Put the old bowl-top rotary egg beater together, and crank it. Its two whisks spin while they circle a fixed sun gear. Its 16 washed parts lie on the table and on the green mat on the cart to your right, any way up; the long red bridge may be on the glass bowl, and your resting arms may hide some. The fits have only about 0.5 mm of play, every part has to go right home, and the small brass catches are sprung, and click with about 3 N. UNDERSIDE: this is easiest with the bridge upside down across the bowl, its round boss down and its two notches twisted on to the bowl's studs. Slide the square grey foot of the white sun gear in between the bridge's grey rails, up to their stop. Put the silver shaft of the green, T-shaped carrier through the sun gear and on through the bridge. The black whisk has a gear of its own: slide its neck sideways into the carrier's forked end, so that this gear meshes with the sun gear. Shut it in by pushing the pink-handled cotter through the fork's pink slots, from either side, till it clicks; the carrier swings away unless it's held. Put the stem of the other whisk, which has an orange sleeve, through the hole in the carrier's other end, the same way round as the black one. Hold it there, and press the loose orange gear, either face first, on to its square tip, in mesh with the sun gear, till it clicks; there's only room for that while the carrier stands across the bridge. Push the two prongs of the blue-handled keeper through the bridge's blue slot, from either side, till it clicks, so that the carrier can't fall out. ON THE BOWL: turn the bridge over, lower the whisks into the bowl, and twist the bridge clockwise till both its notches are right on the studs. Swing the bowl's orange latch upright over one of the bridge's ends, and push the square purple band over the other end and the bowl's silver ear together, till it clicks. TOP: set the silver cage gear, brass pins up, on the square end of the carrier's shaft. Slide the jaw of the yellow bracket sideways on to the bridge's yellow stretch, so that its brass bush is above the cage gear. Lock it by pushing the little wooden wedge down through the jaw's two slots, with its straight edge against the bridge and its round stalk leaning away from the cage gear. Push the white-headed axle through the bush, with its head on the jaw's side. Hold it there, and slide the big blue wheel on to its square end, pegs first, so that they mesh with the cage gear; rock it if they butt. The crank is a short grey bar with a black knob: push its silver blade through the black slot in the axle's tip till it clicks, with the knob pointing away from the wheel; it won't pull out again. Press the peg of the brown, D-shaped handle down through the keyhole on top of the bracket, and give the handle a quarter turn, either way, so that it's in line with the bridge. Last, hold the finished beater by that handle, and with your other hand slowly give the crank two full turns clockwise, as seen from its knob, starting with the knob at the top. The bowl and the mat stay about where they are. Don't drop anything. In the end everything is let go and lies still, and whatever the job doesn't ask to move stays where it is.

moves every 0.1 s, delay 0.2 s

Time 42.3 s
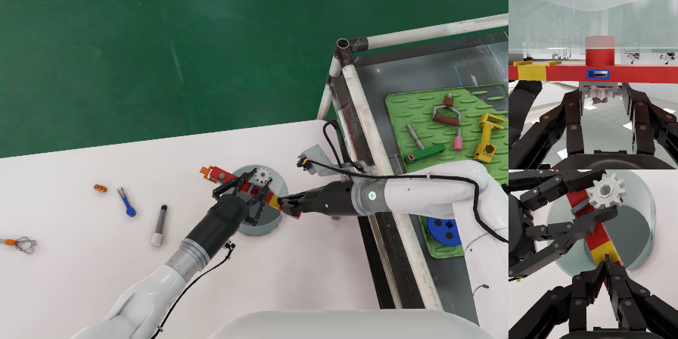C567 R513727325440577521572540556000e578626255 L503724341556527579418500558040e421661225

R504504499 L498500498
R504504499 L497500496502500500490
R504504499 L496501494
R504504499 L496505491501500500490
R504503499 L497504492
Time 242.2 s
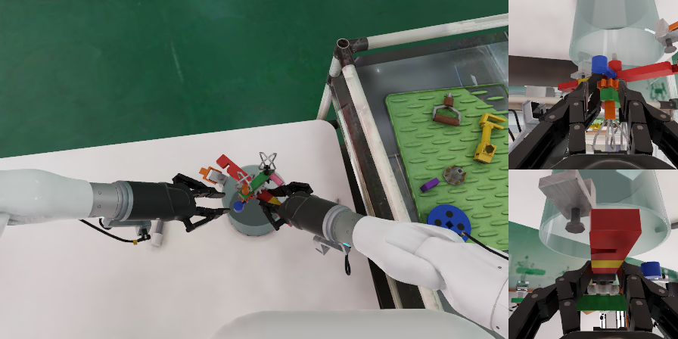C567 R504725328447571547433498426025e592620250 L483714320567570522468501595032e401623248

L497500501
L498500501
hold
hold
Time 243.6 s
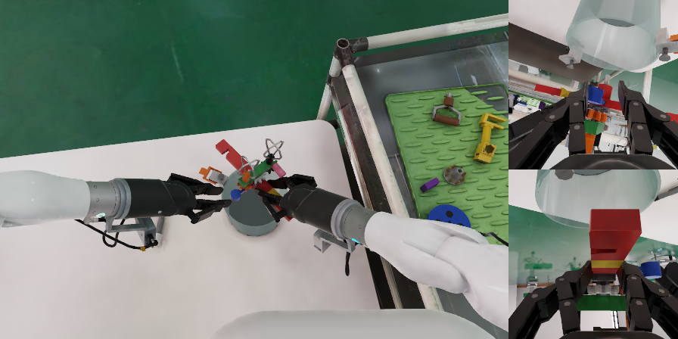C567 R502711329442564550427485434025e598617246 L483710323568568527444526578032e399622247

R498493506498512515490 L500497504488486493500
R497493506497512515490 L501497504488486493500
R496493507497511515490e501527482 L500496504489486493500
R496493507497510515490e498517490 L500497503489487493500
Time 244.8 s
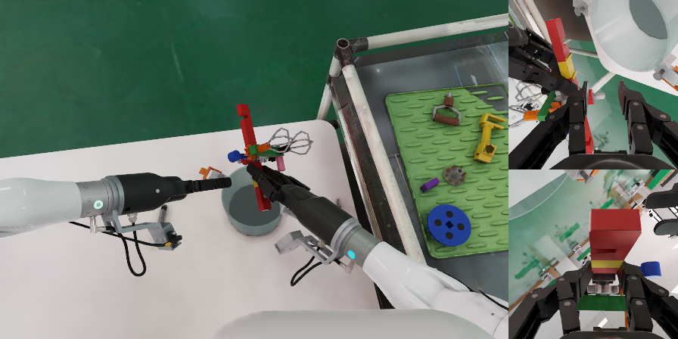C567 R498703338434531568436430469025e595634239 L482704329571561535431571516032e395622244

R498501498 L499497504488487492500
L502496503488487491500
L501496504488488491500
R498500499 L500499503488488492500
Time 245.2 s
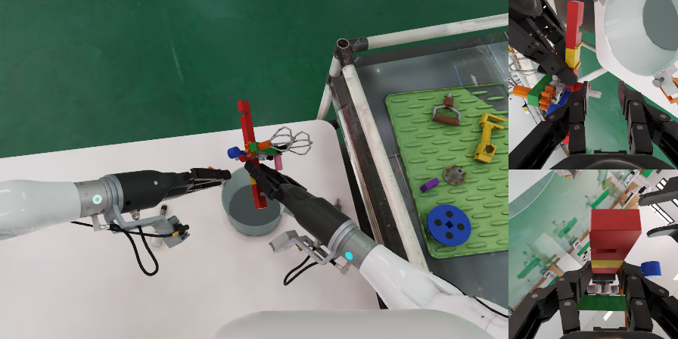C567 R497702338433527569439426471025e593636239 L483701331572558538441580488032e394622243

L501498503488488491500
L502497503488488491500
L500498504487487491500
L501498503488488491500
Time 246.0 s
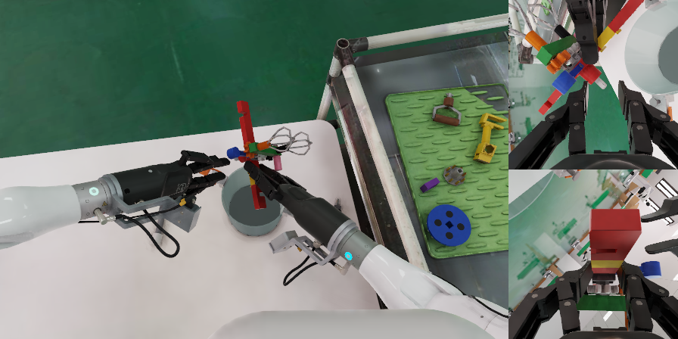C567 R497703338433527569440426471025e593636239 L483698334572554544473580447032e392622241

L502501502487489490500
L501501502487489490500
L501501503487489490500
L503502501488489490500
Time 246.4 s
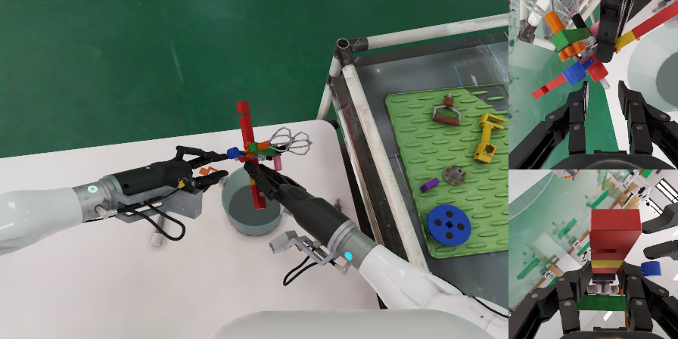C567 R497703338433527569440426471025e593636239 L483697337572550547497571429032e391623240

L503502502488489490500
L502504500487490489500
L502503502487489489500
L504504501487489489500
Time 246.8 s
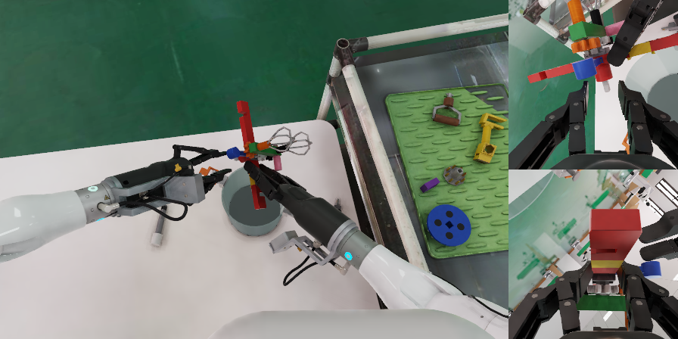C567 R497703338433527569440426471025e593636239 L484697338572548549515558420032e391624239

L507504501492494493500
L505508502497498498500
L508506502498499499500
L508506501
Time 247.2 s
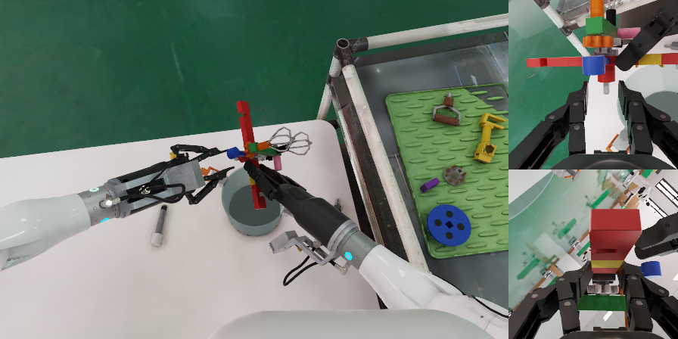C567 R497703338433527569440426471025e593636239 L485697339572546552531545416032e392626239

L507506503e507509501
L506505504499499499500e507509501
L506505501
L504503499
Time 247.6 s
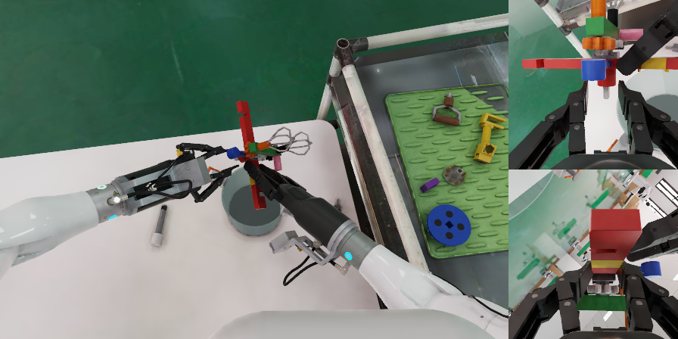C567 R497703338433527569440426471025e593636239 L487699341572546552532544416032e394627240

L502502498
L502501498
L501502499
L502502499
L501501499
hold
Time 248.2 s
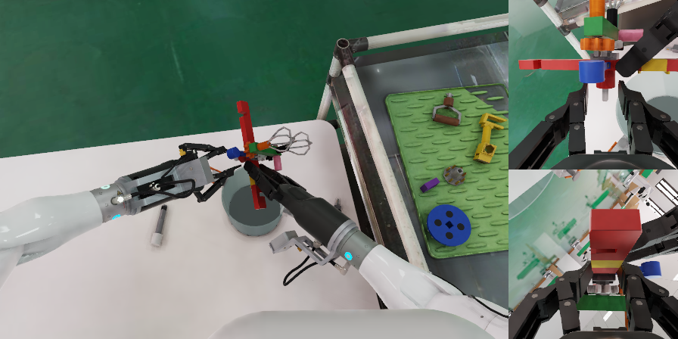C567 R497703338433527569440426471025e593636239 L488700341572546551532543416032e396629241

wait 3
L502502501
L505504501500499499500
L508505503
L508506505
L507504506
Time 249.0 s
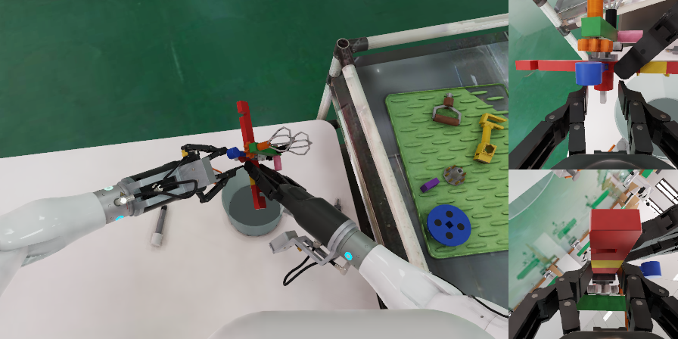C567 R497703338433527569440426471025e593636239 L490701341572546552533543416032e396630241

L504502502
L505502501
L505503503
L507504504
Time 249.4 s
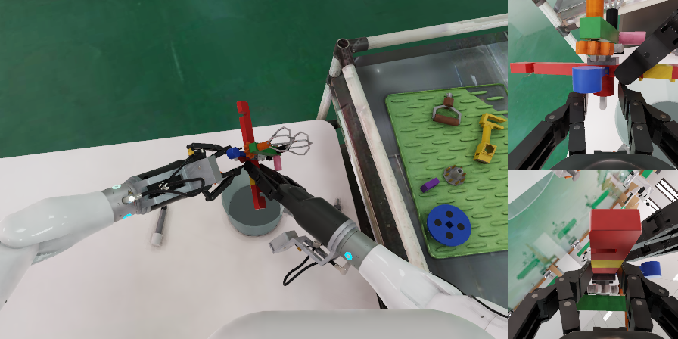C567 R497703338433527569440426471025e593636239 L492702343572546552534543416032e399631242

L507503503
L505502501
hold
L500500500500501500467
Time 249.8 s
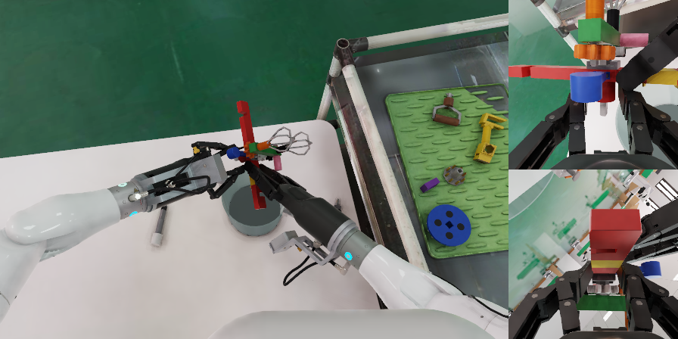C567 R497703338433527569440426471025e593636239 L494704344572546552534543416032e401632243

L500500500500501500467
L501500500500500500477
L500500500500500500477
L500500500500500500477
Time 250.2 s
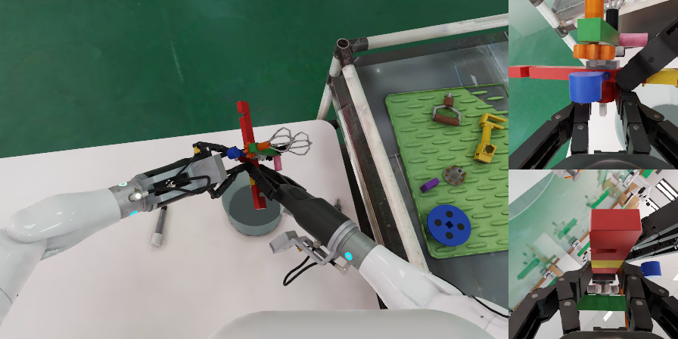C567 R497703338433527569439426471025e593636239 L494704344572546552533543416024e402632244

hold
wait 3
R500500500500500500514
R500500500500500500512
R500500500500500500510
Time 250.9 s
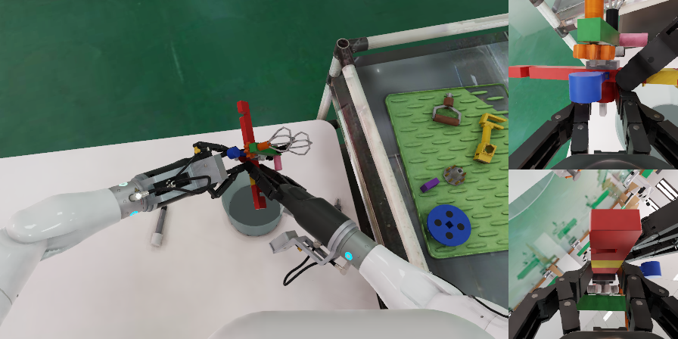C567 R497703338433527569439426471026e593636239 L494704344572546552533543416024e402632244

R501502500
R501502499
R501502499
hold
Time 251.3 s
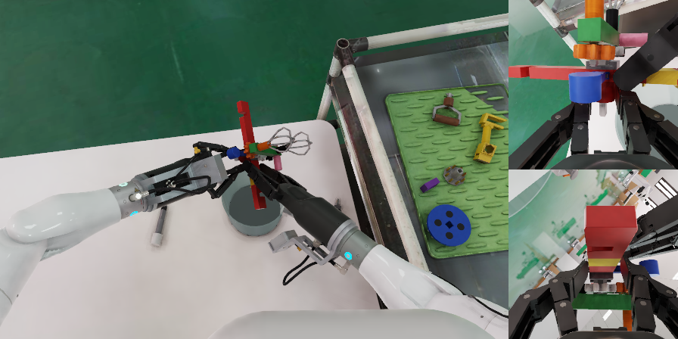C567 R497702338433527569440426470035e594636239 L494704344572546552533543416024e402632244

R505500495
R509498491
R513498490
R512498491
R509498492
R506498495
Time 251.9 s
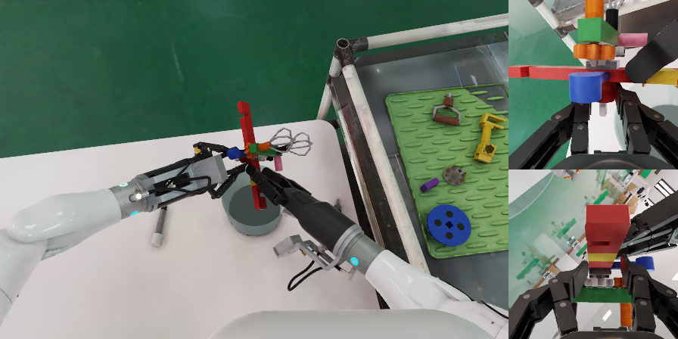C567 R499701335433527569440426470036e596635237 L494704344572546552533543416024e402632244

R506499497
R506499496
R506498494
R506499493
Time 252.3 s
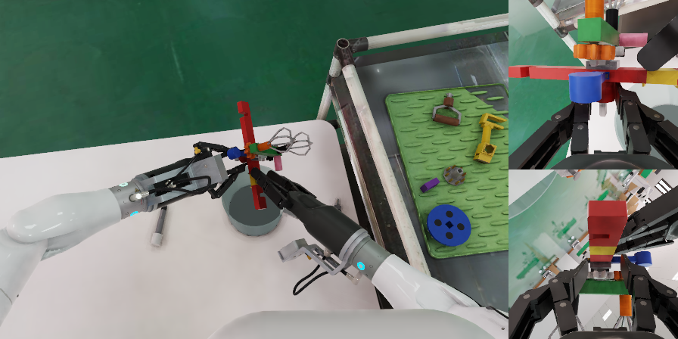C567 R501700333433527569440426470036e599634235 L494704344572546552533543416024e402632244

R506499496
R504500498
hold
hold
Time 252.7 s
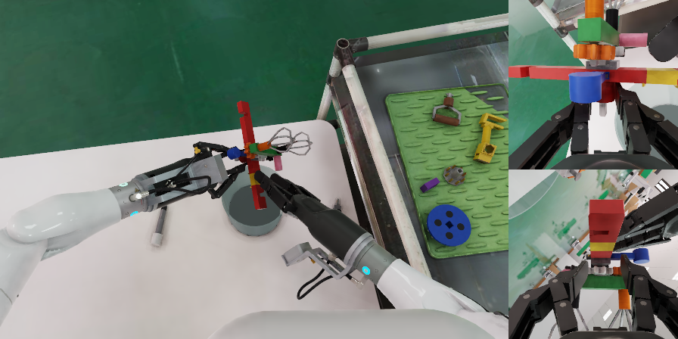C567 R503700331433527569440426470036e601633234 L494704344572546552533543416024e402632244

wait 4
R509496490501499498500
R518492481502498497500
R518496484506496492534
R512499490510494487534
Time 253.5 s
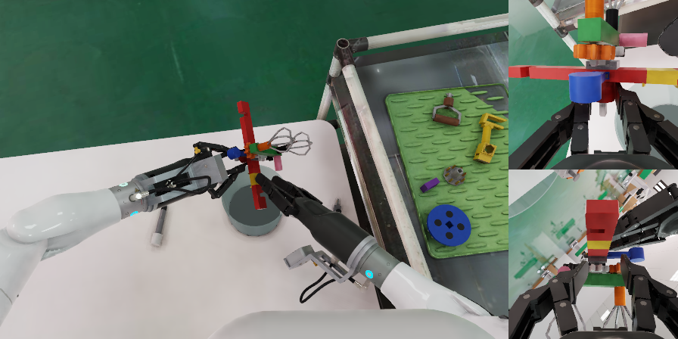C567 R506698327432527568439427468036e603631232 L494704344572546552533543416024e402632244

R503499493511492487524
R502501493511491487507
R502502494511491485500
R501501496511492486500
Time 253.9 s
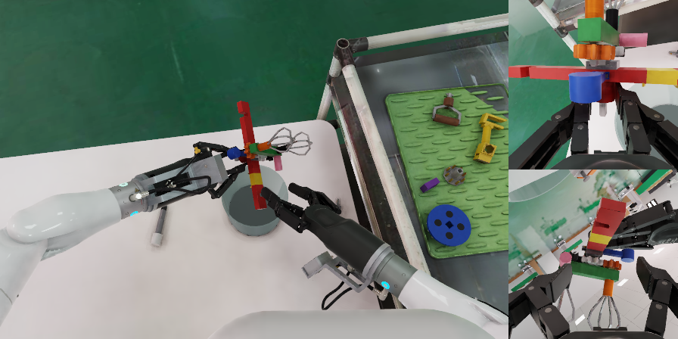C567 R509698323430529565432445451069e607628230 L494704344572546552533543416024e402632244

R501502496511492486500
R500504495511491486500
R500503496511491486500
R500503496512491486500
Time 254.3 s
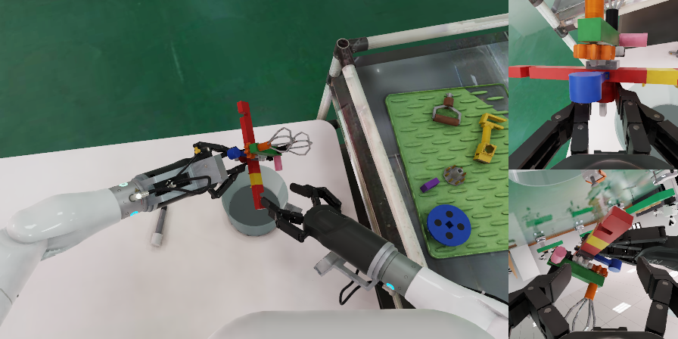C567 R508698321428532562430466437069e608625231 L494704344572546552533543416024e402632244

R501504496511491487500
R500505496511491487500
R500504498512491486500
R500504497511491486500
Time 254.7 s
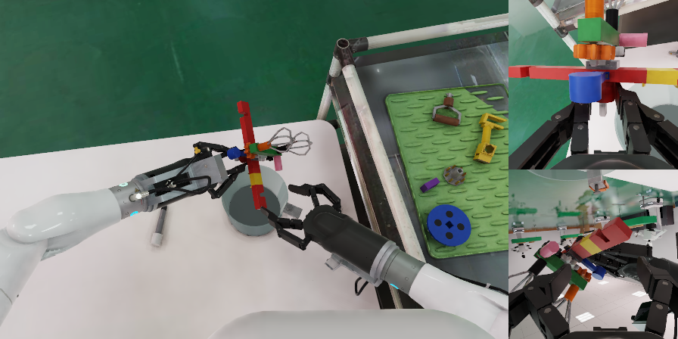C567 R508699319427535558435490424069e609623232 L494704344572546552533543416024e402632244

R500503497511490487500
R501504497511490487500
R501505498511490487500
R499504498511490487500
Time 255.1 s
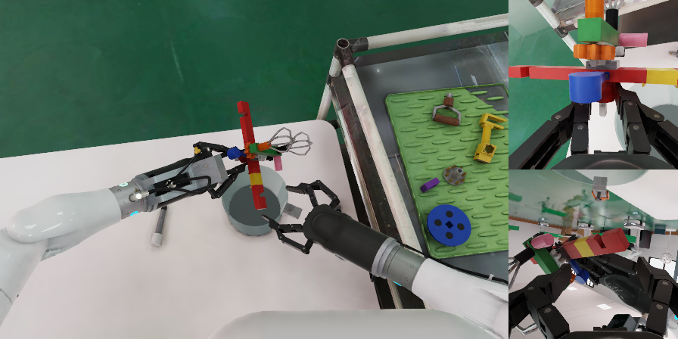C567 R508701317426540554447515417069e609620233 L494704344572546552533543416024e402632244

R499505498511490487500
R499504498511490487500
R499504498511489487500
R500505499511489487500
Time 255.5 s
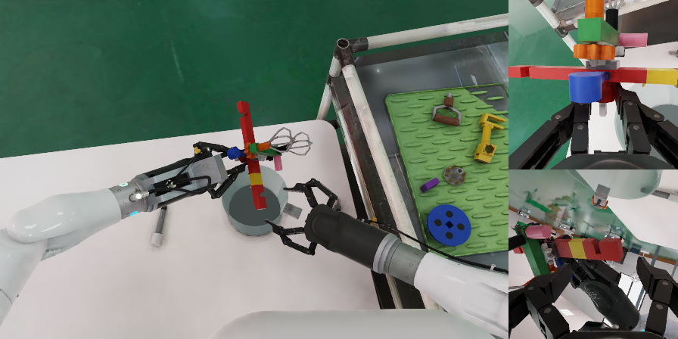C567 R508703316426544551464537415069e609617235 L494704344572546552533543416024e402632244

R501505500512489487500e499496503 L498499501506503504490
R501505500512490487500e499496503 L495499501512505508490
R502505500511490488500 L494499501515505510490
R502505499510490488500 L494500501515505510490
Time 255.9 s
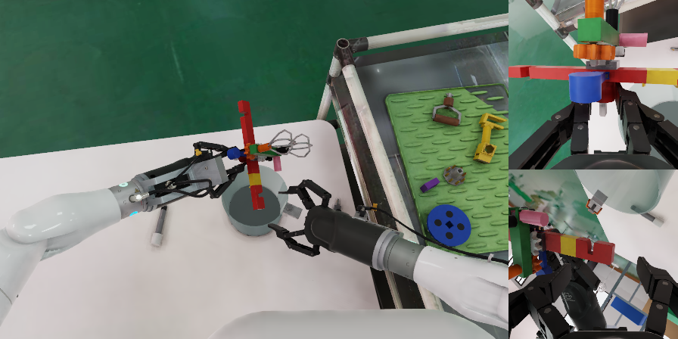C567 R508705315427549547486556419069e608615237 L494704344572546552529549418024e401633243

R502505500511489487500 L494499502514506510490
R502505500511488488500 L494498502514505510490
R504507500511488488500 L494497502515505511490
R506507501511489487500 L494498500515505511490
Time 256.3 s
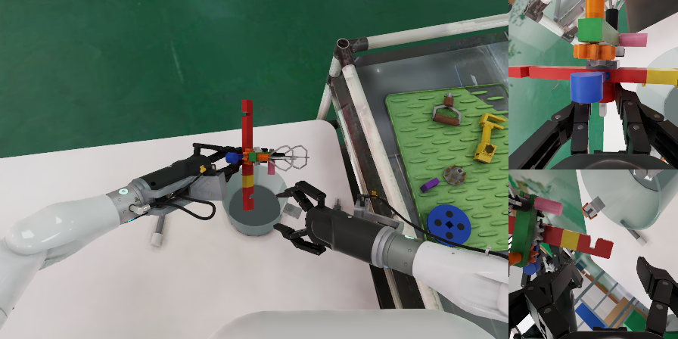C567 R509707315429555544508569428069e608612238 L491703345569545556513569429024e399634240

R506508500511489487500 L493498501514505511490
R508508500511489487500 L494498501514505511490
R510511499510488488500 L495497501515505511490
R510511500510488488500 L495497500515505511490
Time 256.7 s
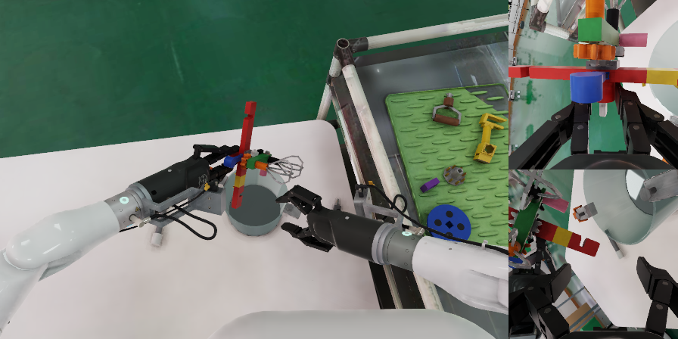C567 R511710314432560542532576443069e606609240 L489703345566544560495583444024e397636237

R510514500510488487500 L494497500514505511490
R509515499510488487500 L494496501514505511490
R509517499510488487500 L495496501514504511490
R509518499510488488500 L496497500514504511490
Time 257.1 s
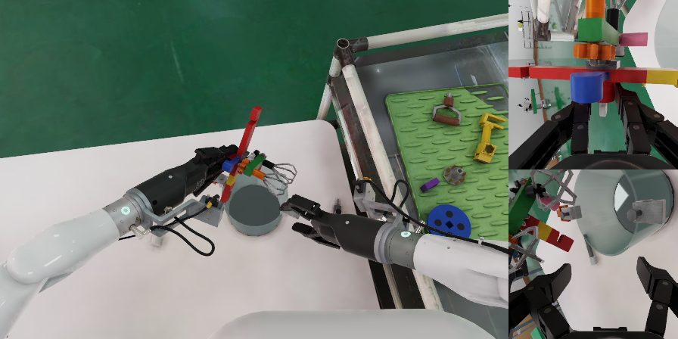C567 R515715314436565540554576462069e605608242 L487702346564542564477590464024e395638233

R508520499509488488500 L497497499514504512490
R509521498509488487500 L496497500514504512490
R505512499505492492500 L498498500515504512490e501511489
R501504499501498498500 L499500500514504512490
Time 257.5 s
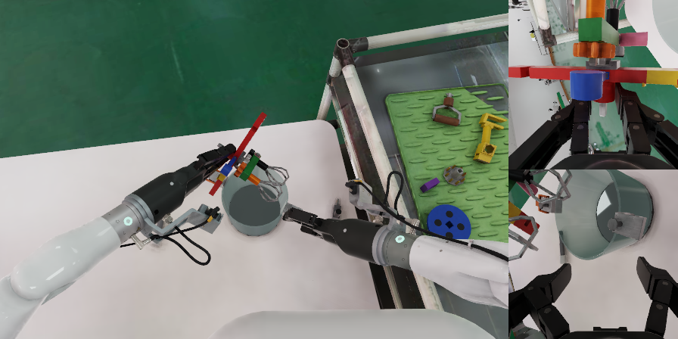C567 R520723313441571539573567487069e604609243 L485700346561539569457589487024e395641229

L503499499513503511490
L504499499514503512490
R501500502 L505501498514503512490
R501500502 L506501497514503512490
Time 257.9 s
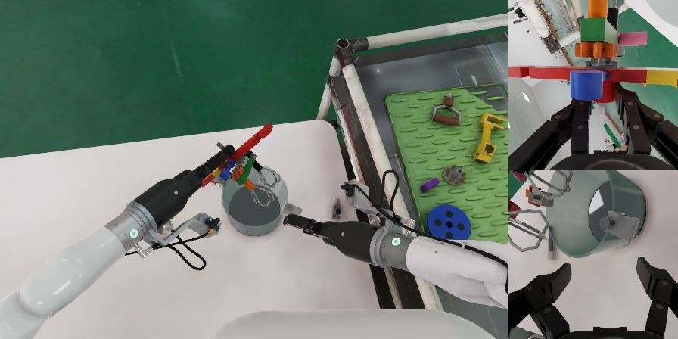C567 R520724312442572538574566489069e603609244 L485700346558536573443582504024e395644226

L507500497514503513490
L508501496514503513490
L509501495514502513490
L510502493513502512490e507507497
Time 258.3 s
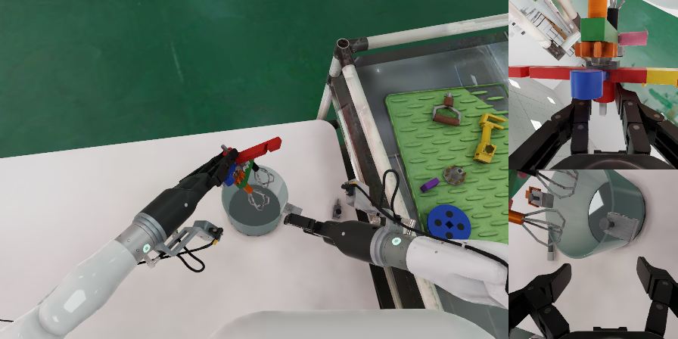C567 R520724312442572538574566489069e603609244 L486701345554532578427564524024e398650222

L511500492513502513490
L511500491514502514490
L512503488513501512490
L514507485513501514490
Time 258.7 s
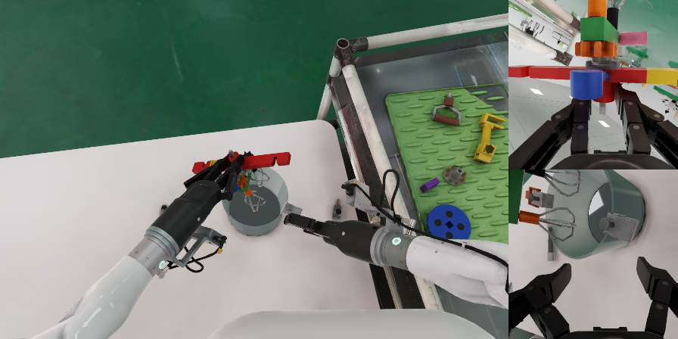C567 R520724313442572538574566489069e603609244 L489702343550528582418545535024e401653220

L516514485511500515490
L517517486509498515490
L515520488506498515490
L514519490504498512490
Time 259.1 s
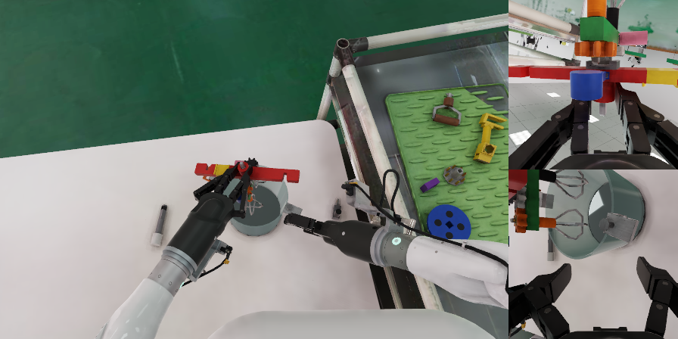C567 R520724313442572538574566489069e603609244 L494706338545524586411519541024e408658217

L509515494503498509490
L507513496502499505490
L504511498
L502509499
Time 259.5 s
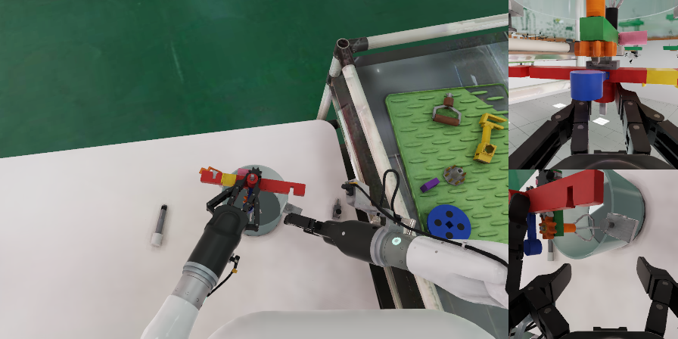C567 R520724313442572538574566489069e603609244 L498713335539526588408502540024e416664215

L502507499
L503506498
L503506498
L503506498
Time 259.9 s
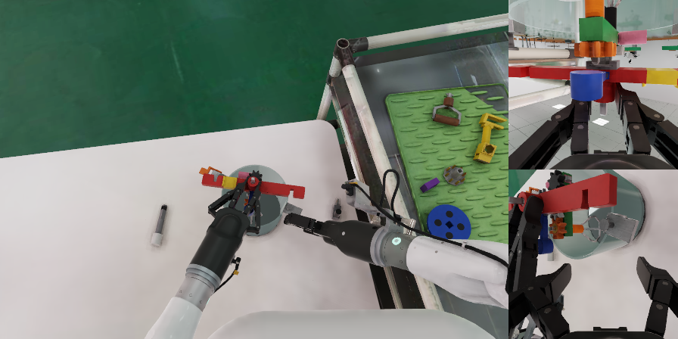C567 R520724313442572538574566489069e603609244 L498717335538526589408501539024e419665214

L503504499
L503501499
L503499499
L502498499
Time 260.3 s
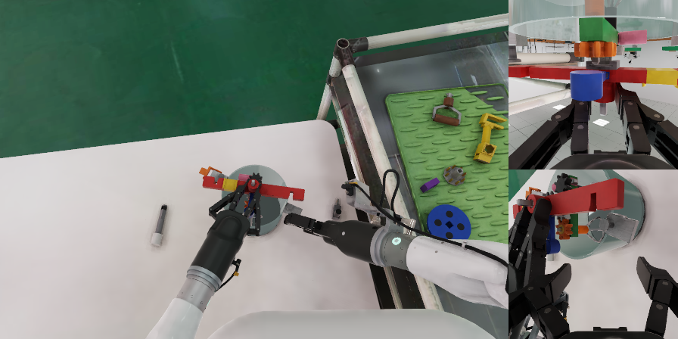C567 R520724313442572538574566489069e603609244 L498720334538526589408501539024e420665214

L502498499
L502499500
hold
hold
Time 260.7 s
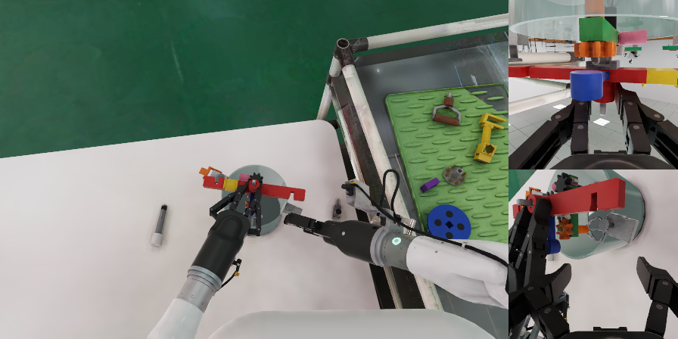C567 R520724313442572538574566489069e603609244 L499720334538526589408501539024e420665215

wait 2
L500504500
L500507499
L501508499
L501507500
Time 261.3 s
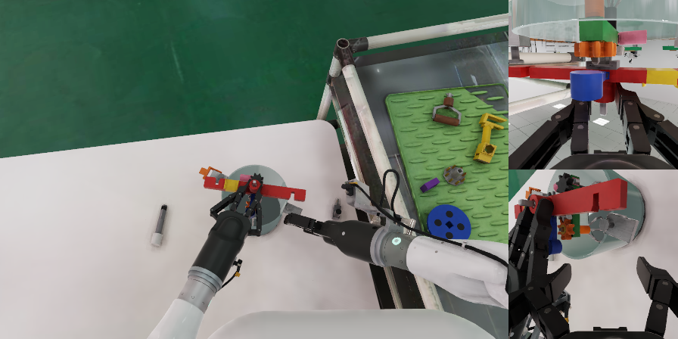C567 R520724313442572538574566489069e603609244 L499721334538526589408501539024e421665215

L501507500
L501505501
L501503501
L500500502
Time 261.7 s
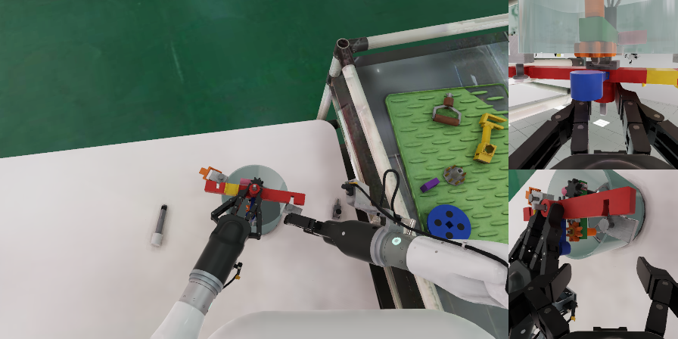C567 R520724313442572538574566489069e603609244 L499725333538527588408501539024e423666215

L500498503
L500498503
L500498502
L500498502
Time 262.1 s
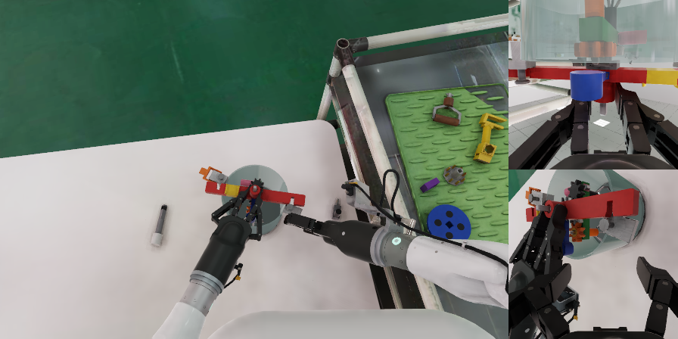C567 R520724313442572538574566489069e603609244 L499725333538526588408501540024e423666215

L500498502
L500498502
L500499502
L500500501
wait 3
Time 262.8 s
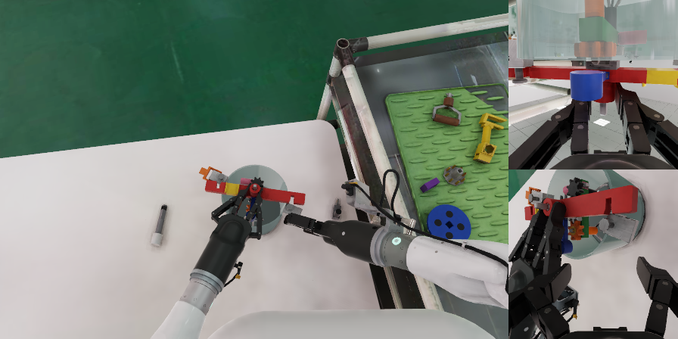C567 R520724313442572538574566489069e603609244 L499725334538526589408501540024e424666215

L500501500
L500502500501500501490
L500501500501503501490
L500500500500505500490
L497501501500505501490
L497501500501505501490
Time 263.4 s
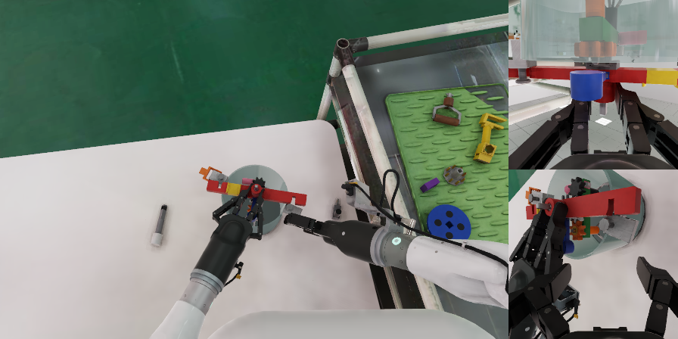C567 R520724313442572538574566489069e603609244 L500725334541525588409501542024e423665216

L500501499501505501490
L499501500501505502490
L498501500500505501490
L498500500500506501490
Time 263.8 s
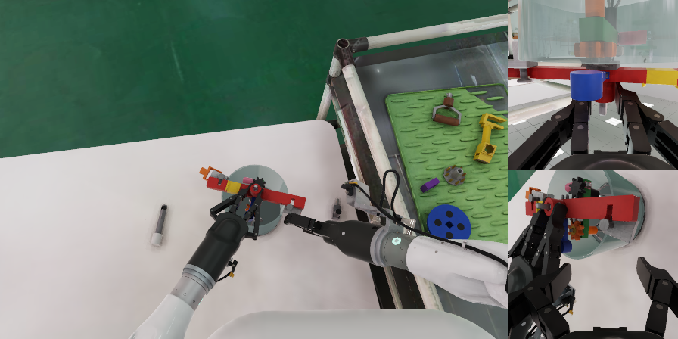C567 R520724313442572538574566489069e603609244 L500725334546525585412501548024e419663220

L498500500500505501490
L499500500501505501490
L499500500501505500490
L499500500501505501490
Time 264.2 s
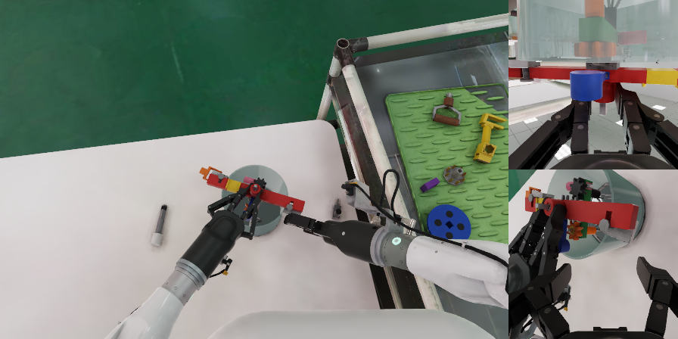C567 R520724313442572538574566489069e603609244 L500725334553526581416501555024e416659225

L499500500500505501490
L500500500500505501490
L500500500501505501490
L499500500501504500490
